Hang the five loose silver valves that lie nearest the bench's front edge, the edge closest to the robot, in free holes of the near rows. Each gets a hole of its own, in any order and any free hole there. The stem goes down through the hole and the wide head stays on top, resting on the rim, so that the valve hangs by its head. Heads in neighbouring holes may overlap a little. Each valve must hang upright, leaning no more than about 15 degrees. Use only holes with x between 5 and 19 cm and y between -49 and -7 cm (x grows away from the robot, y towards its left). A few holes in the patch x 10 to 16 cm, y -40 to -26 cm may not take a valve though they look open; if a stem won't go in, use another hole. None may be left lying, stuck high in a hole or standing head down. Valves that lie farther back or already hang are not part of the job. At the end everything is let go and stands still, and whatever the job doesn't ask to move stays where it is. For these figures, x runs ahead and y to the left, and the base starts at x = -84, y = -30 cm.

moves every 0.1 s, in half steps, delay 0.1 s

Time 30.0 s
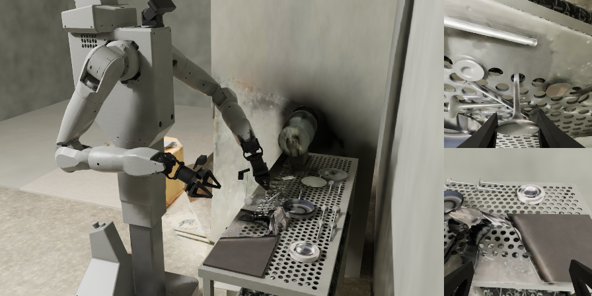C520 R493674597587539470467500406089e345660653 L549706669535594498506500600036e499633771 E500552

L482514504502502514500
L486514502501500510500
L490516501500500506500
L489516499
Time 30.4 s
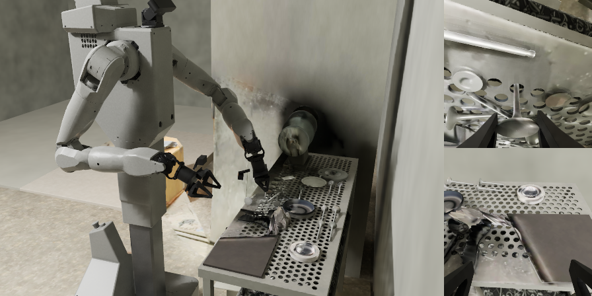C520 R493674597587539470467500406089e345660653 L548709669530596498506500600036e499633770 E500552

L490516501502500506500
L492516501
L494518500
L494516500
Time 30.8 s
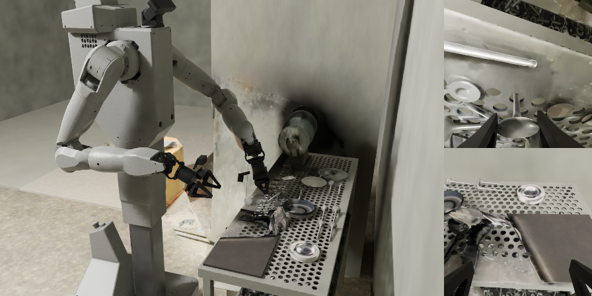C520 R493674597587539470467500406089e345660653 L547712669528596499506499600036e498634770 E500552

L494516502
L494516502
L496516501
L496510501
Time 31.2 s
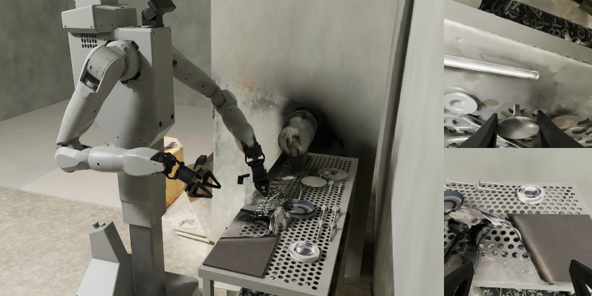C520 R493674597587539470467500406089e345660653 L547714669527596499506499600036e498635769 E500552

L496504501
L496500499
L496500499
L496498501
L496498501
hold
L499500503500500500514
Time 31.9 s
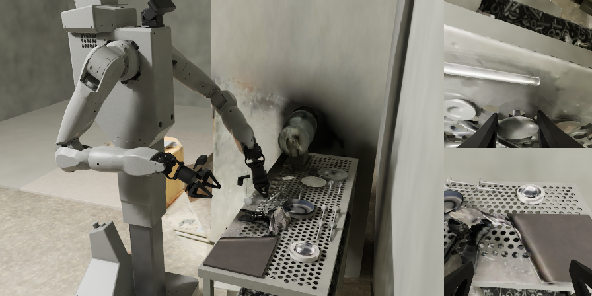C520 R493674597587539470467500406089e345660653 L547715669527596499506499600036e497635769 E500552

L498498501500500500513
L501498502500500500509
L502494499
L503494501
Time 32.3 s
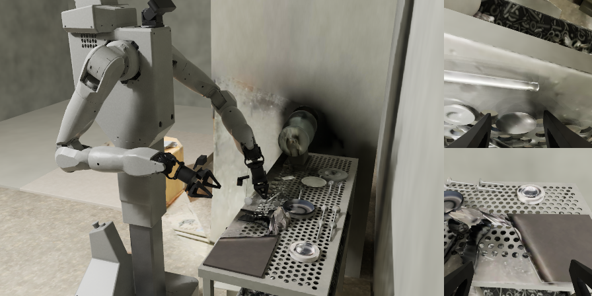C520 R493674597587539470467500406089e345660653 L547716669527596499506499600048e497635769 E500552

L504494499
L502456499
L502420499
L516412505495488510506
L540420512491478518506
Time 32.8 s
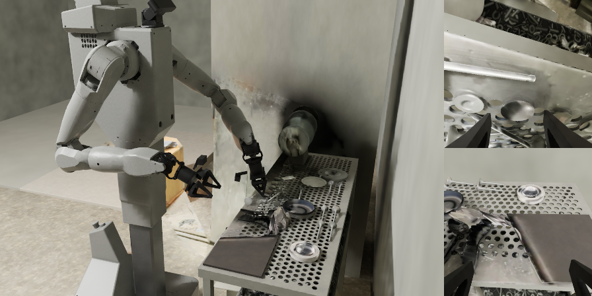C520 R493674597587539470467500406089e345660653 L545706668523597498504501600050e498633770 E500552

L545448521490472520500
L540472525492472521500
L535486522493472523500
L533490519491472524500
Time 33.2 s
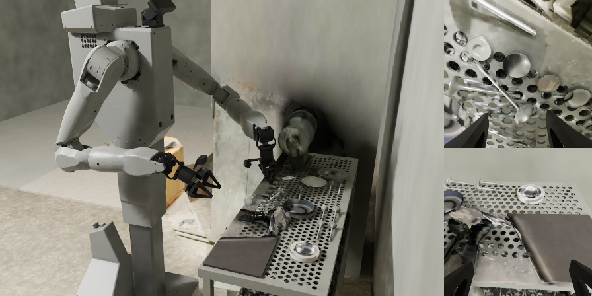C520 R493674597587539470467500406089e345660653 L552698671510599495487506599053e501631771 E500552

L535488518491472524500
L533488519491470524500
L530490515491472524500
L529490512491472524500
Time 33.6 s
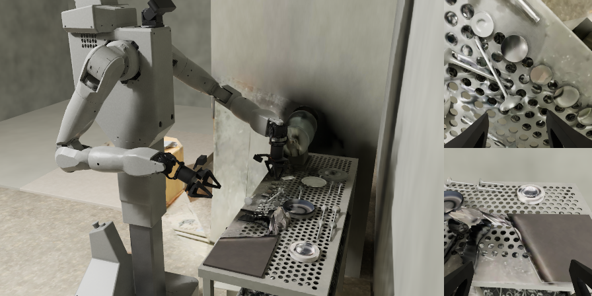C520 R493674597587539470467500406089e345660653 L560696676492599487464509593053e501630770 E500552

L530492514491472524500
L530492514491472524500
L530494514491472524500
L529496512492472526500
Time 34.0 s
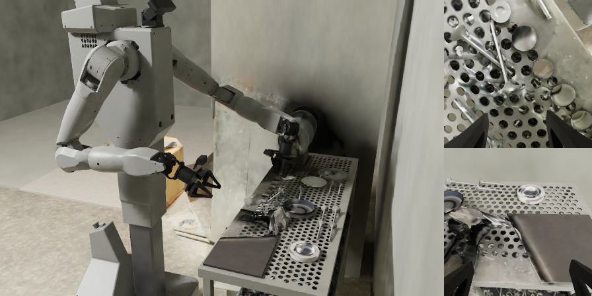C520 R493674597587539470467500406089e345660653 L566694679479595478445507583053e502630768 E500552

L526500508492472526500
L525502507491472524500
L511510496494482515500
L499518492498492507500
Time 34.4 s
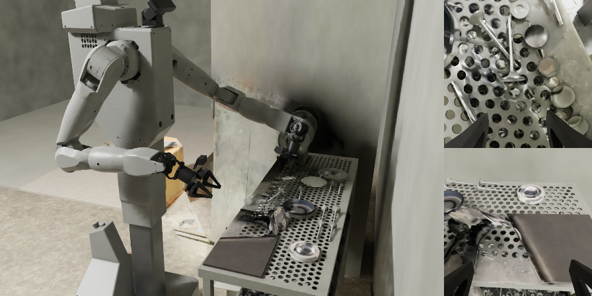C520 R493674597587539470467500406089e345660653 L571695681470590468431503573053e503630765 E500552

L490520489499496504500e504494494
L489518487e505492496
L499512496499498503500
L508502498
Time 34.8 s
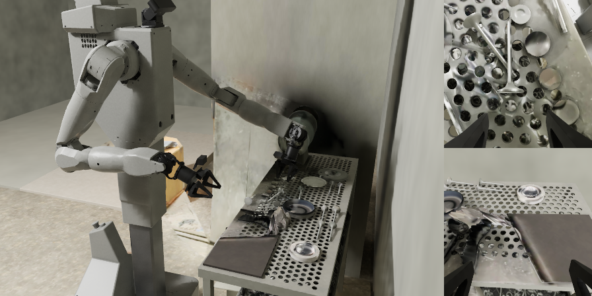C520 R493674597587539470467500406089e345660653 L568701679467589467430500571053e503631763 E500552

L504504494498496501500
L500506494
L499502492
L500498494
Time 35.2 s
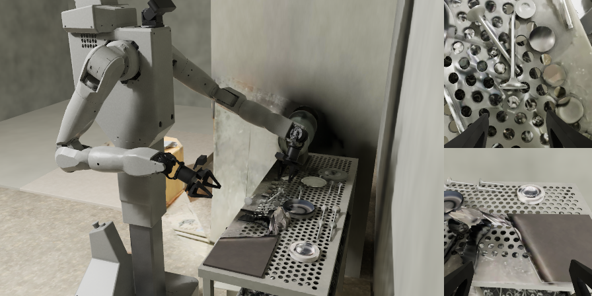C520 R493674597587539470467500406089e345660653 L569702679468589466428501570053e503631763 E500552

L499496496
L499496498
L499496498
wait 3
L494516487
L488536475503502501500
L483542472
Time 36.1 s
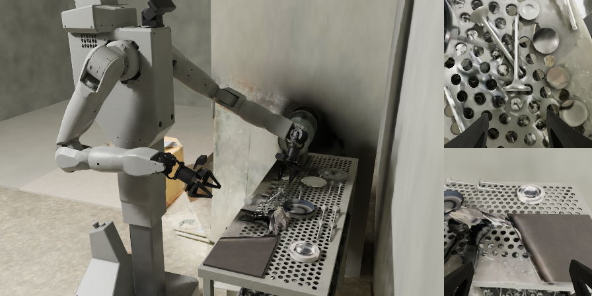C520 R493674597587539470467500406089e345660653 L569704677468588466428501569053e503632761 E500552

L479540475
L486534483
L491532490
L490524495
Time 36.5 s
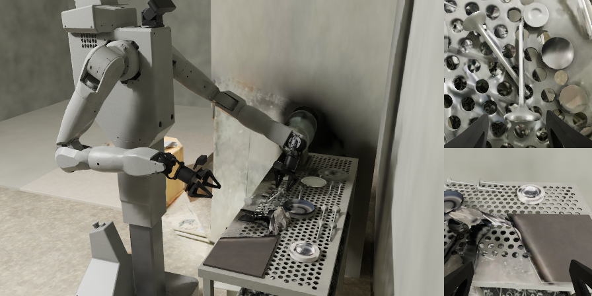C520 R493674597587539470467500406089e345660653 L566711673468588466428500570053e502634756 E500552

L491516497
L495506497
hold
L501500502500500500460
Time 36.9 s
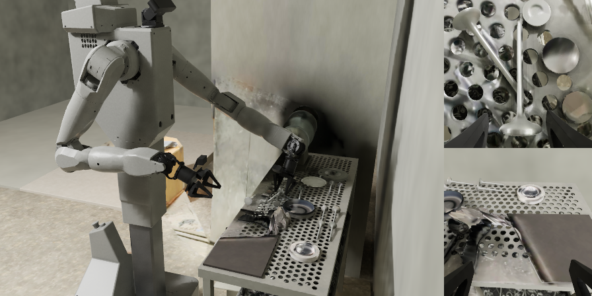C520 R493674597587539470467500406089e345660653 L565713672467588466428500570053e501635755 E500552

L501500502500500500460
L500500500500500500462
L500500500500500500466
L498500501500500500466
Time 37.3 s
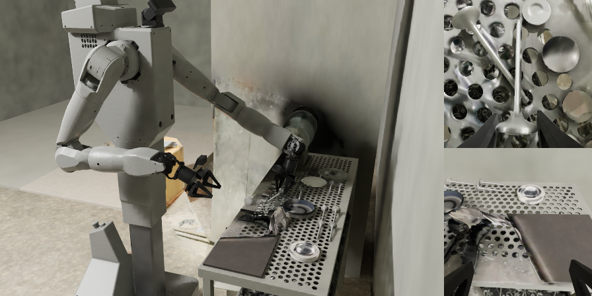C520 R493674597587539470467500406089e345660653 L565714672467588466428500570036e501635755 E500552

L498498501502500499466
L501458502504504494490
L501420502505508490490
L505394503507510483490
L518390511509510476490
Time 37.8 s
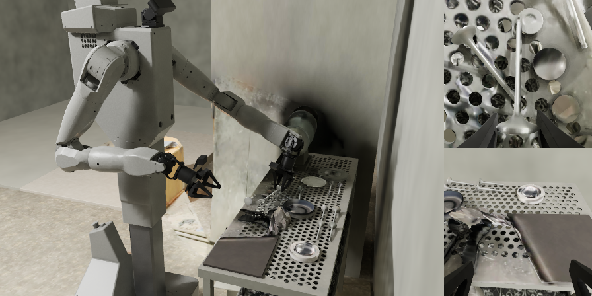C520 R493674597587539470467500406089e345660653 L563707671469591471432500573036e502634758 E500552

L524410515510516472490
L522432516512518471490
L518454515514518470490
L515460514514516470490
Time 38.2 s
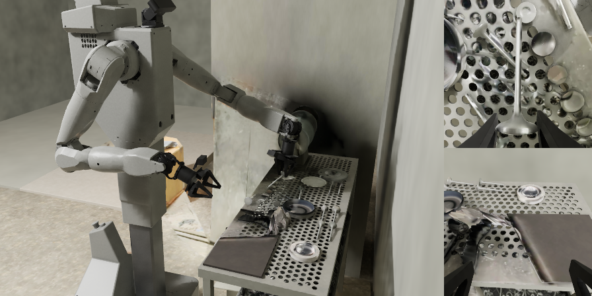C520 R493674597587539470467500406089e345660653 L567692674487598482443507582036e505627766 E500552

L518468515514516470490
L521468514513518468490
L521470514513518468490
L519474515514518470490
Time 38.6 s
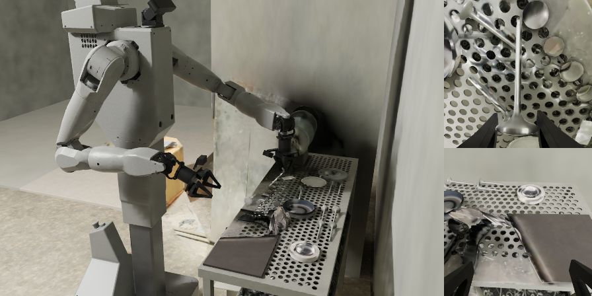C520 R493674597587539470467500406089e345660653 L569689676504600492454509588036e506624770 E500552

L519478515514518470490
L519478515511516469490
L519478515511516469490
L518480517514518470490
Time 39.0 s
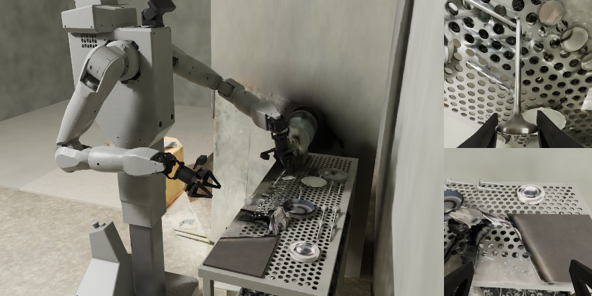C520 R493674597587539470467500406089e345660653 L572687679528596501470508595036e507622774 E500552

L518482515514518470490
L517480513514518470490
L517486513514516470490
L515490514511516469490
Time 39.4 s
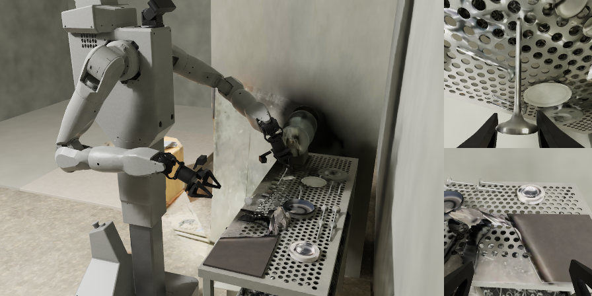C520 R493674597587539470467500406089e345660653 L575686682548588506484502599036e507620777 E500552

L508498510506510481490
L501504508502504493490
L501504504501500497490
L501506504
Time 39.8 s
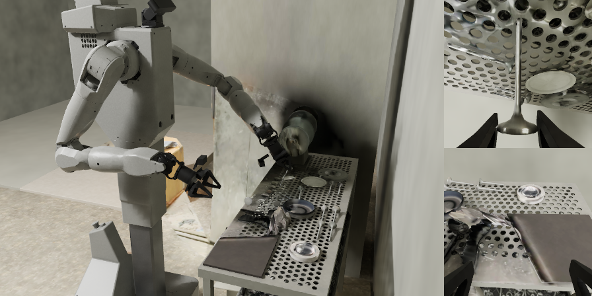C520 R493674597587539470467500406089e345660653 L575687682556583505490500600036e506620778 E500552

L499508503501500496490
L497510503
L496508501
hold
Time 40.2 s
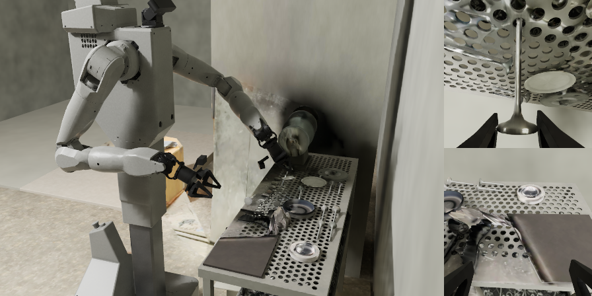C520 R493674597587539470467500406089e345660653 L575689683557582506490499600036e506620778 E500552

L502494499
L501494497
L501494497
L501494497
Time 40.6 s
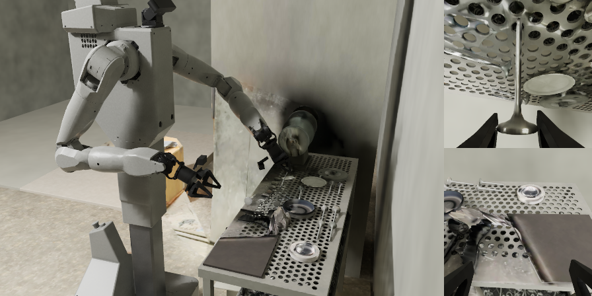C520 R493674597587539470467500406089e345660653 L575690683557582506490499600036e505621778 E500552

L500494500
L500496500
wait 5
L499502498500500500507
L497508499
L497510497
L497512497
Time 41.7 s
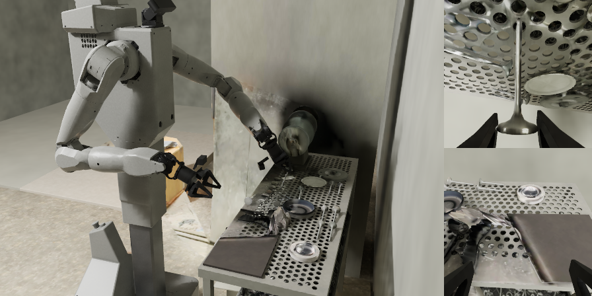C520 R493674597587539470467500406089e345660653 L575690683558582506490500599036e505621778 E500552

L492514496
L493512498
L493512498
L496512499
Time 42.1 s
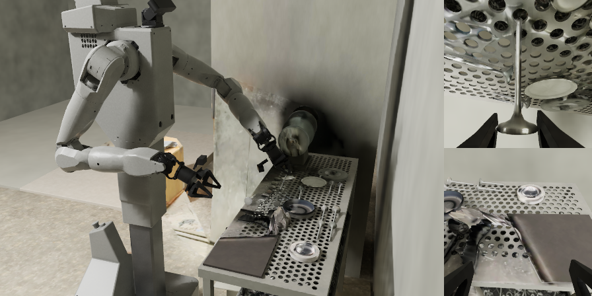C520 R493674597587539470467500406089e345660653 L574693683558582506490500599036e505622778 E500552

L496512499
L493512498
L491512499501502502500
L489514497499502504500
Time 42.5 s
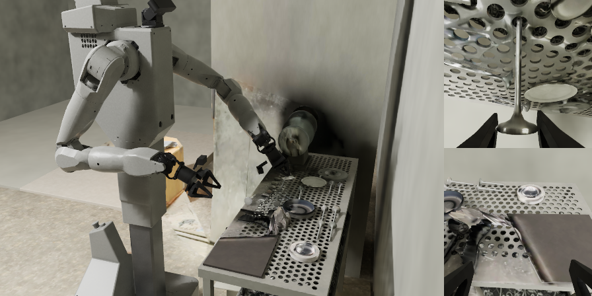C520 R493674597587539470467500406089e345660653 L574696683557582506490500599036e504623777 E500552

L494510500
L492510501500500506500
L487510498499500511500
L482514497501500515500
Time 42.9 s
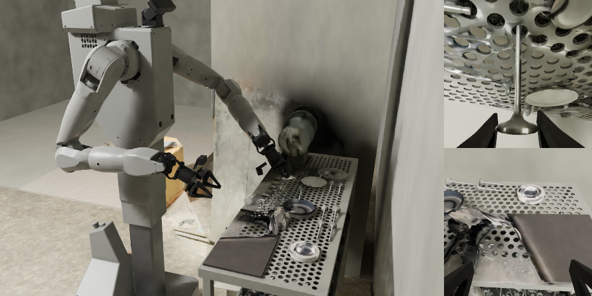C520 R493674597587539470467500406089e345660653 L573697683555583505490501600036e504623777 E500552

L480516498501500515500
L480516498501500515500
L481514500500502513500
L481514500500502513500
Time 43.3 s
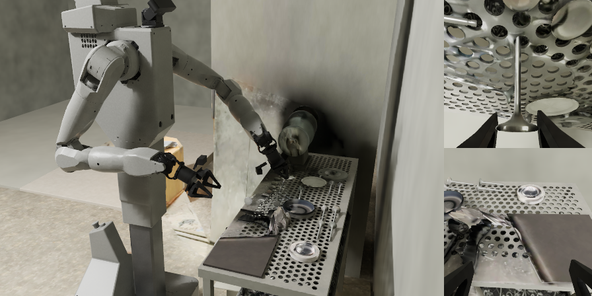C520 R493674597587539470467500406089e345660653 L572699682550587504490501599036e504623777 E500552

L481514500501500515500
L479516500501500515500
L479516500501500515500
L477518501499500517500
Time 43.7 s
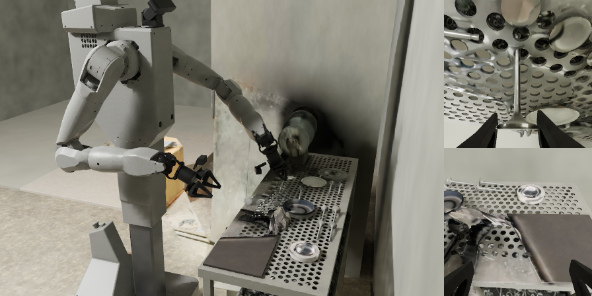C520 R493674597587539470467500406089e345660653 L569701682543590504490501599036e504624776 E500552

L481514500500500513500
L483512499501502510500
L483514499500502513500
L481516500501500515500
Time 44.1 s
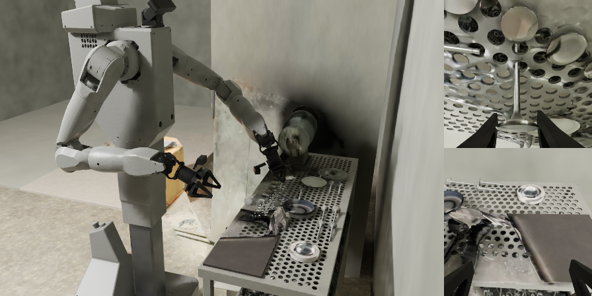C520 R493674597587539470467500406089e345660653 L568703682537593503490501600036e504624776 E500552

L481518500500500513500
L479518499500502513500
L483514499499502511500
L489512499501500508500
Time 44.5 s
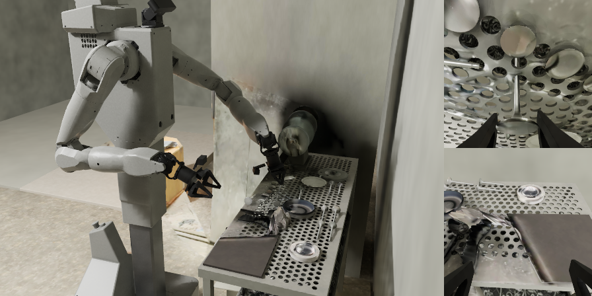C520 R493674597587539470467500406089e345660653 L565706682530595502490501600036e504625775 E500552

L492514501
L491516499
L491518499499500504500
L491516499
